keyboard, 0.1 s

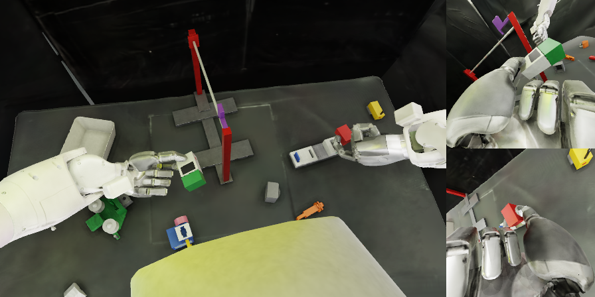R 324 686 357, -32 51 80, 90 -10 43, 25, tips -49 -79 198, -46 -112 198, -27 -77 97, -7 -79 92, 11 -86 82. L -84 621 251, 96 -27 4, 28 95 -11, 25, tips -47 76 195, -48 112 195, -27 78 98, -5 80 94, 13 86 84. Camera 800, 0 91 42, 100 0 0

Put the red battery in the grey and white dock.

R> a1 f1 w1 e1 x25 L> x25
